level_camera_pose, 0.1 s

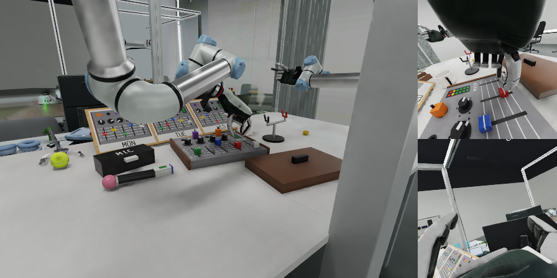R 475 3 1702, -92 -37 9, -2 27 96, 94, tips 37 78 213, 34 190 206, 11 102 144, -14 105 142, -31 108 141. L 132 292 975, 0 100 1, 92 0 39, 44, tips -31 93 213, -33 150 214, -14 98 148, 10 103 143, 26 109 141. Camera 398, 0 31 95, 100 0 0
R619501675408463509498527596094t500500500i500500500m500500500r500500500l500500500 L533573494500600501592500539044t500500500i500500500m500500500r500500500l500500500

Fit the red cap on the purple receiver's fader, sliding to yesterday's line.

L533574494500600501592500539052i500499500
